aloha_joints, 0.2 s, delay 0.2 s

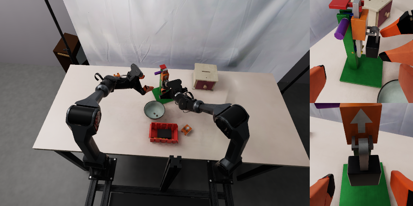R joints 37 108 -57 37 -19 -28, 426 -32 149, 80 34 -50, 38 -92 -2, 71. L joints -9 99 -63 -77 44 104, 412 94 215, 47 -73 -50, -84 -54 1, 90. Camera -193 48 943, 54 0 -84, 2 -100 2
[-0.153, 1.733, -1.106, -1.349, 0.768, 1.818, 0.90, 0.650, 1.889, -0.994, 0.639, -0.329, -0.493, 0.71]

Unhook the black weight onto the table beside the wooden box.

[-0.153, 1.733, -1.106, -1.349, 0.768, 1.818, 0.90, 0.630, 1.967, -1.041, 0.513, -0.361, -0.390, 0.67]
